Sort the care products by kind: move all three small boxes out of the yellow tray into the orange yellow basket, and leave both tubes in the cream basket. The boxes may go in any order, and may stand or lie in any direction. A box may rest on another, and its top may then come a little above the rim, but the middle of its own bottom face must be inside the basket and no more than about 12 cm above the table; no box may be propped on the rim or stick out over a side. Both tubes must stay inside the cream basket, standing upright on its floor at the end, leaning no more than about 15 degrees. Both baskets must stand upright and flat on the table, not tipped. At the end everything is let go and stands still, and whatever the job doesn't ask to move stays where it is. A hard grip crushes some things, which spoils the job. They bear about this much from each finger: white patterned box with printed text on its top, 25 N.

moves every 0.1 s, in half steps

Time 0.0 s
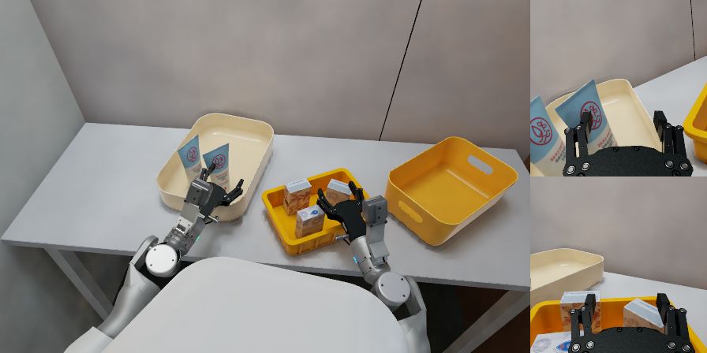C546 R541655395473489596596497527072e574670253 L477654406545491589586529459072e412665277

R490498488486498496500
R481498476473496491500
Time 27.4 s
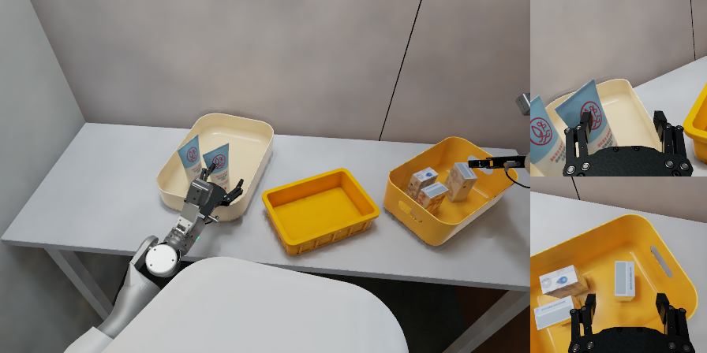C546 R633648407492570571599500511071e616609284 L477654406545491589586529459072e412665277

hold
hold
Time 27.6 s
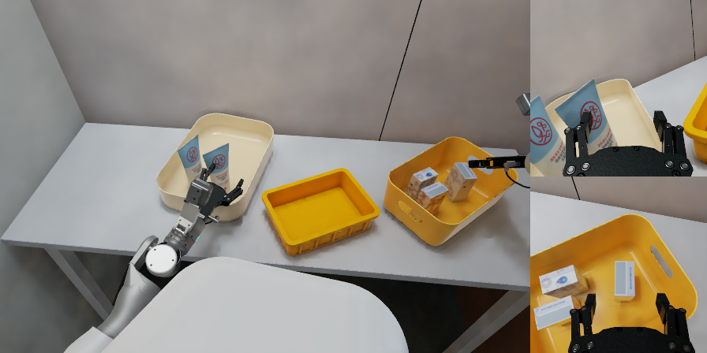C546 R633648407492570571599500511071e616609283 L477654406545491589586529459072e412665277

hold
hold
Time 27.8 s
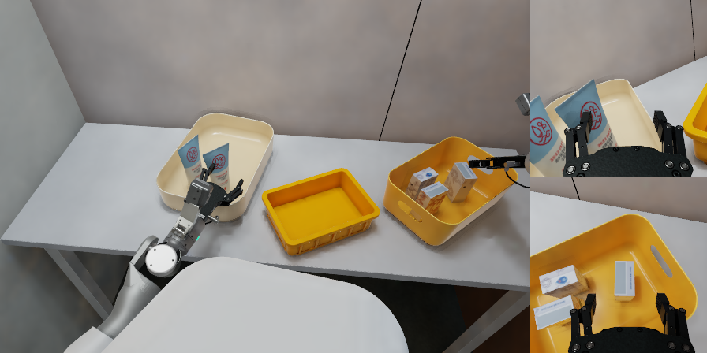C546 R633648407492570571599500511071e616609283 L477654406545491589586529459072e412665277

hold
hold
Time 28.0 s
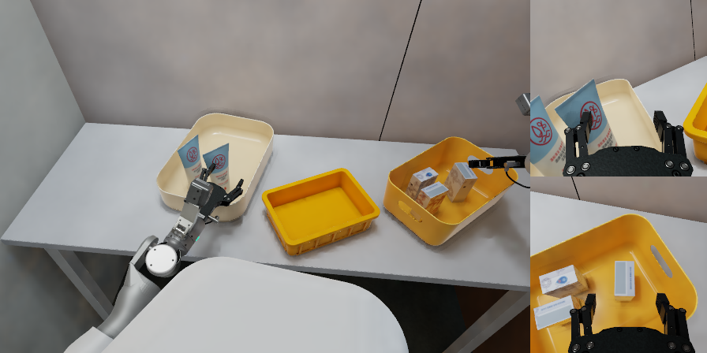C546 R633648407492570571599500511071e616609283 L477654406545491589586529459072e412665277

done
